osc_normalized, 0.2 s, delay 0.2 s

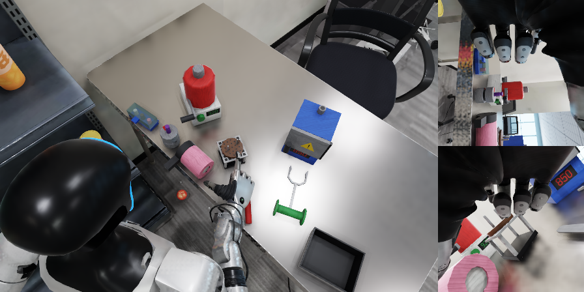R 274 -117 68, 50 81 -31, -86 47 -18, 89, tips -6 -46 137, -10 -167 128, 15 -88 86, 26 -92 78, 38 -100 70. L 154 188 160, 33 -92 23, 94 31 -12, 91, tips -9 48 127, -13 171 121, 11 95 81, 26 99 78, 41 102 69. Camera 1 -184 781, 43 13 -89, 28 -96 0

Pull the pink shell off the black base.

[-0.006, 0.046, -0.054, -0.076, 0.001, -0.022, -1.00, 0.000, 0.000, 0.000, 0.000, 0.000, 0.000, 0.000, 0.000, 0.000, 0.000, 0.000, 0.000, 0.000, 0.000, 0.000, 0.000, 0.000, 0.000, 0.000, 0.000, 0.000, -1.00, 0.000, 0.000, 0.000, 0.000, 0.000, 0.000, 0.000, 0.000, 0.000, 0.000, 0.000, 0.000, 0.000, 0.000, 0.000]
